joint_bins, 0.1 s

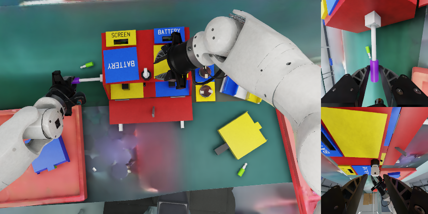R joints 24 -84 -67 -71 -78 14 -46, 474 50 183, -6 66 -75, -100 -9 0, 41. L joints 39 -15 -8 -103 0 29 -22, 461 340 62, 57 -1 -82, -82 -4 -57, 21. Camera 301 -1 868, 9 5 -99, 0 -100 -5

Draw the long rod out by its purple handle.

128 128 128 128 128 128 128 129 128 131 128 132 127 119 128 33
